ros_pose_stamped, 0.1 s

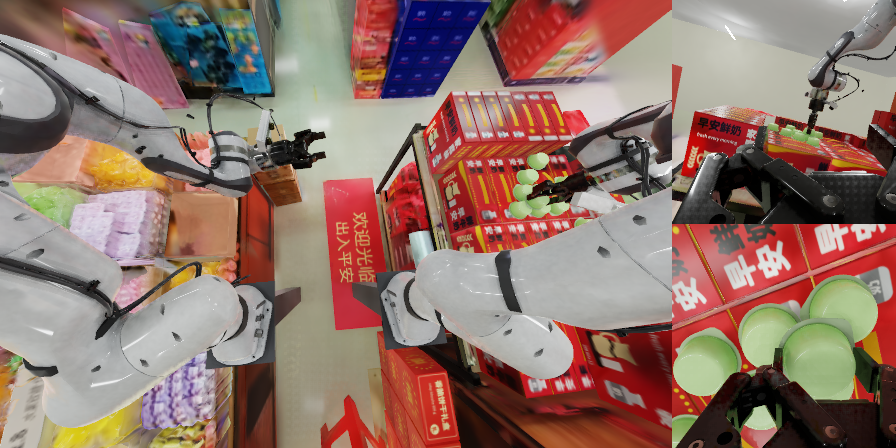R 286 -793 442, -1 0 -100, 34 94 0, 64. L 469 -25 558, 1 -97 25, -96 6 26, 88. Camera 75 2 1094, 25 -7 -97, -8 -100 5
right_pose: {position: {x: 0.2856, y: -0.7926, z: 0.4417}, orientation: {x: -0.172, y: -0.985, z: -0.001, w: 0.004}}
right_gripper: {position: 0.0636}
left_pose: {position: {x: 0.4694, y: -0.0245, z: 0.5579}, orientation: {x: 0.489, y: -0.367, z: 0.480, w: 0.629}}
left_gripper: {position: 0.0875}

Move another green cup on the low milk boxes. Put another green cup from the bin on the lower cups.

right_pose: {position: {x: 0.2856, y: -0.7926, z: 0.4406}, orientation: {x: -0.172, y: -0.985, z: -0.001, w: 0.003}}
right_gripper: {position: 0.0878}
left_pose: {position: {x: 0.4693, y: -0.0245, z: 0.5579}, orientation: {x: 0.489, y: -0.368, z: 0.480, w: 0.629}}
left_gripper: {position: 0.0878}
